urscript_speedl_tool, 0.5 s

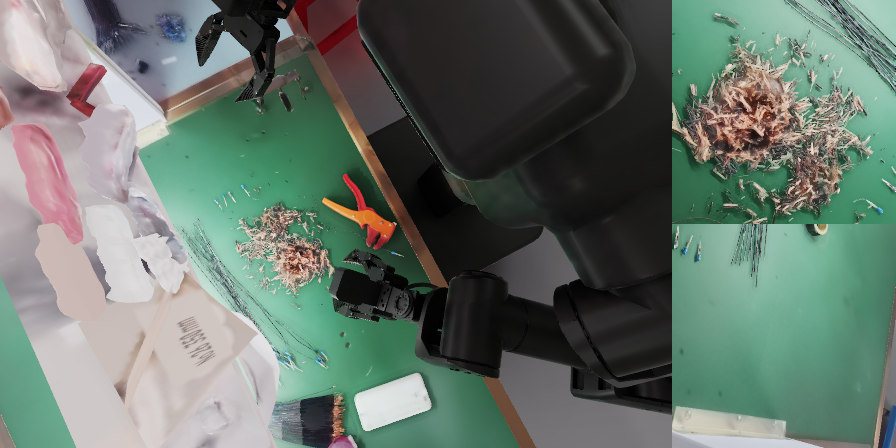R -228 815 347, -59 58 -56, -70 -2 72, 95. L 11 889 -4, -50 85 19, 32 -3 95, 63. Camera 1001, 0 99 11, 100 0 0

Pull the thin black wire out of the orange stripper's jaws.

speedl(in_tool([0.000, 0.000, 0.000, 0.00, 0.00, 0.00]), a=5) # right
rq_move(0) # right
speedl(in_tool([0.030, 0.142, 0.136, -0.33, -0.47, 0.76]), a=5) # left
rq_move(157) # left
